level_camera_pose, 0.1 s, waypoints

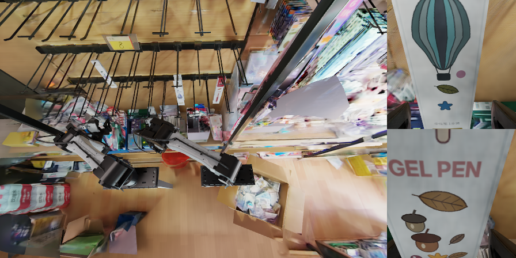R -233 834 433, -3 18 98, 100 -2 4, 67. L -577 842 413, -3 11 99, 100 -3 3, 67. Camera 1129, 0 92 39, 100 0 0
R442709358497518598600498504067 L356711353497511599600497503067

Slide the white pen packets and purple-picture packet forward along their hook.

R442709355496519598600499504068 L356710346497511599600498503068
